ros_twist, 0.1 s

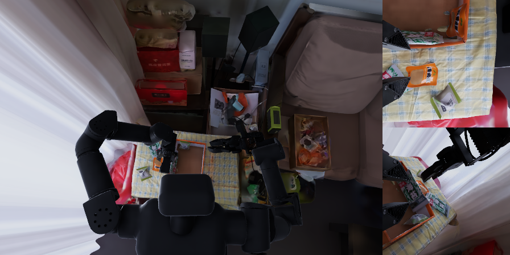R 363 -106 226, -2 88 -47, 81 -26 -52, 35. L 295 136 118, -14 18 -97, 5 98 17, 45. Camera 38 -21 1417, 33 2 -94, 7 -100 0

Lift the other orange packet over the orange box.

right_twist: {linear: {x: 0.000, y: 0.000, z: 0.000}, angular: {x: 0.00, y: 0.00, z: 0.00}}
right_gripper: {position: 0.034}
left_twist: {linear: {x: 0.008, y: 0.134, z: -0.148}, angular: {x: -0.34, y: 0.25, z: 0.27}}
left_gripper: {position: 0.075}
